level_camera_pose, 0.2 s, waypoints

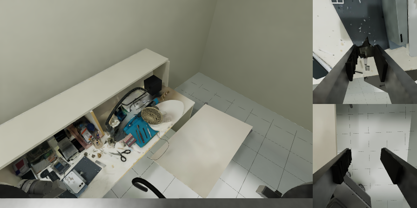R 623 982 151, 24 94 25, 72 0 -69, 46. L -578 1019 155, 0 100 0, 81 1 58, 24. Base. Camera 1114, 0 75 66, 100 0 0
R656745288524594525572500431046 L356755289500600500581501558024 B500500500

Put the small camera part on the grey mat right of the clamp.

R656745288524594525572500431045 L356749289500600500581500558017
